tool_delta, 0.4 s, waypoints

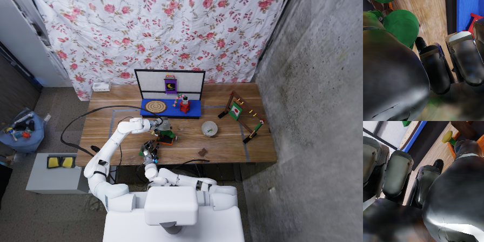R -169 1314 541, 53 32 79, 83 -4 -55, 27, tips 1 -152 239, 3 -188 239, 9 -149 145, 31 -152 139, 49 -153 126. L -110 1215 590, -15 97 21, 82 0 57, 52, tips -37 142 229, -38 208 227, -17 158 128, 3 162 122, 21 171 111. Camera 1379, 1 88 48, 100 -1 0

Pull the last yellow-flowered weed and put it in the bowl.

R501499506500500500503t500499500i500501500 L501499502501500500484t500500500i500500500
